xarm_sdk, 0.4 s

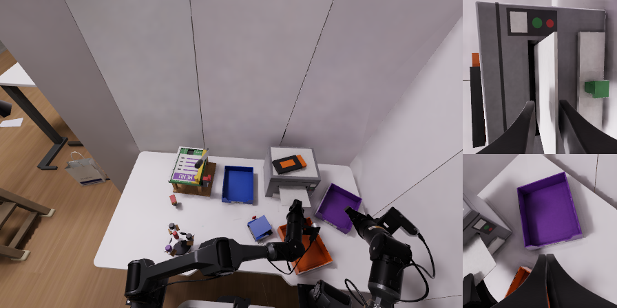R 204 -398 283, 62 -23 -75, -61 -74 -27, 0. L 326 -240 126, 93 -22 -28, -29 -1 -96, 18. Camera -99 12 972, 62 4 -79, 8 -100 2
right.set_servo_cartesian([204.0, -397.7, 282.7, -159.8, -37.1, -51.7])
right.set_gripper_position(0)
left.set_servo_cartesian([326.2, -239.7, 125.6, -106.2, -4.2, -102.1])
left.set_gripper_position(156)

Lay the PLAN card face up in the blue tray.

right.set_servo_cartesian([204.2, -397.6, 282.8, -159.8, -37.1, -51.8])
left.set_servo_cartesian([324.1, -240.6, 124.7, -106.2, -4.2, -102.2])
left.set_gripper_position(0)
